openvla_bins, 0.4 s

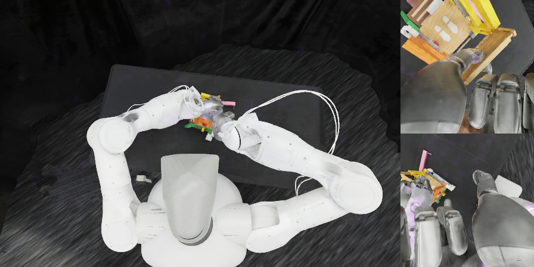R 125 -12 947, 49 -12 87, 83 36 -42, 64, tips -54 -60 201, -52 -136 202, -24 -78 98, -3 -82 92, 18 -87 80. L 70 -115 1134, 25 -35 91, 96 21 -18, 1, tips -38 88 189, -40 96 190, -25 75 101, -5 78 96, 15 80 86. Camera 1288, -1 -30 -96

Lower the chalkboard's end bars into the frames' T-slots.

128 128 128 128 128 128 178 128 128 128 128 128 128 128 128 128 128 128 128 128 128 128 129 129 129 128 128 128 0 128 128 128 128 128 128 128 128 128 128 128 128 128 128 128
